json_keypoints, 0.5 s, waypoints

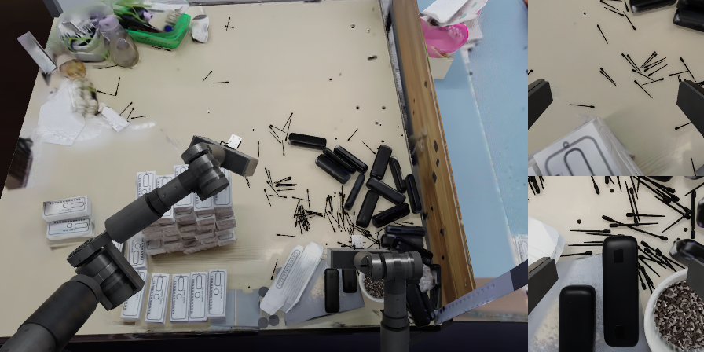R 424 -267 112, 39 -2 -92, -5 -100 0, 80. L 651 35 254, 45 -23 -86, -46 -89 0, 80. Camera 25 -41 1354, 46 1 -89, -2 -100 -1
{"right": {"points": [377.2, -264.5, 221.8, 426.7, -217.0, 111.4, 422.2, -316.7, 111.6]}, "left": {"points": [596.6, 63.3, 357.3, 628.0, -9.0, 253.9, 673.8, 79.9, 254.1]}}

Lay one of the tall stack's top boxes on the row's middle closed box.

{"right": {"points": [377.2, -264.5, 221.7, 426.7, -217.0, 111.3, 422.2, -316.8, 111.5]}, "left": {"points": [588.8, 62.6, 331.7, 619.8, -9.2, 227.9, 665.4, 79.8, 228.2]}}
